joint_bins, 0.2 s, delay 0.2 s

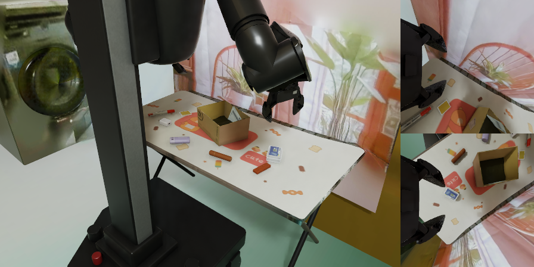R joints 28 -43 6 -138 26 63 48, 292 -310 173, 34 10 -94, 79 -58 22, 87. L joints 14 36 -4 -119 -28 36 -40, 452 304 205, 65 -18 -74, -72 -49 -50, 88. Camera -644 -723 672, 66 57 -50, 65 -76 0

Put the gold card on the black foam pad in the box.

130 115 143 128 134 128 133 240 126 138 118 128 118 124 124 228
